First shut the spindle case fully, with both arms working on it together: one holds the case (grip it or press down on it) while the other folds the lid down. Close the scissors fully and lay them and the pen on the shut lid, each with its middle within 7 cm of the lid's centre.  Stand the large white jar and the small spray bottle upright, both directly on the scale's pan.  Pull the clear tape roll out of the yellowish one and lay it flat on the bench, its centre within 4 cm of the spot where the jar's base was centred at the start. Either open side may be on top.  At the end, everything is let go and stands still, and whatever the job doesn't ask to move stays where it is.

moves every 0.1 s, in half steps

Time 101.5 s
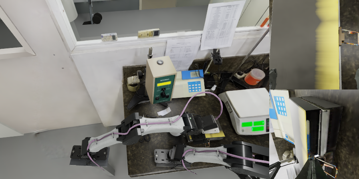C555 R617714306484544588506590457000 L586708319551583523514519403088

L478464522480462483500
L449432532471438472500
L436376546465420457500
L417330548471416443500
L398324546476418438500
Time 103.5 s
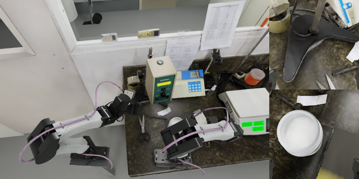C555 R568696326468578554588503548089 L495695361541560569591479465088

R455506504504458482500 L460478652474450448500
R470512499499474494500 L472474659481456449500
R479514495496486502500 L475480665486462453500
R487516491496492504500 L495490657492474466500
R489514492494496505500 L511494648498484474500
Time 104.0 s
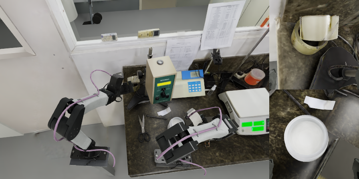C555 R564696327467579552580495559089 L485700391529565570591459500088

R489514492494496505500 L529494613504498487500
R489514492494496505500 L535494583506504495500
R490512494494498505500 L528482547507506496500
R493508495496498504500 L518472527509506496500
R496504497 L510466515509506496500
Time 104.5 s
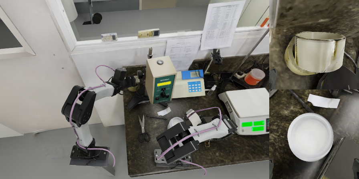C555 R563697326465579550580497561089 L489705405530566569590456504088

L508466512510506497500
L508466512510504497500
L506466513510504497500
L506468513508504498500
L505472511507502496500
